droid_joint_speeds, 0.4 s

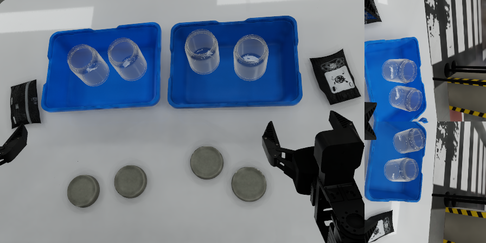R joints 49 -22 -22 -146 -30 36 1, 356 -294 236, 87 15 -47, 17 -99 0, 100. L joints 50 30 19 -143 32 28 4, 361 287 235, 87 -16 -47, -18 -98 -1, 100. Camera 148 -190 841, 30 17 -94, 3 -99 -16

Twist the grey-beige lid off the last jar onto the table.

done
